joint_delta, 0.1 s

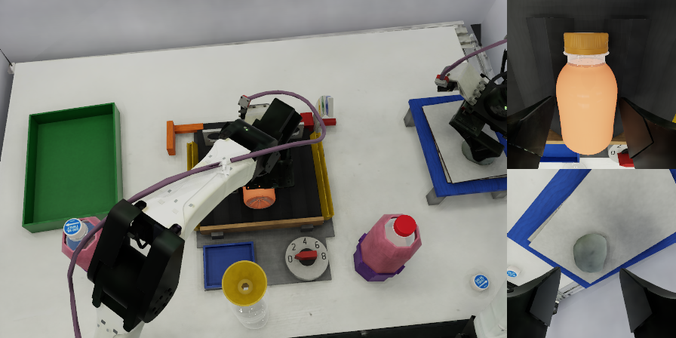R joints -16 119 110 -77 -9 -64, 384 -424 131, 11 13 -98, 75 -66 0, 76. L joints -40 127 105 -51 -14 -38, 374 15 57, 37 0 -93, -1 -100 0, 83. Camera 5 46 888, 43 -3 -90, -10 -99 -2

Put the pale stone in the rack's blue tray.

R499490452541507514499 L500500500500500500499
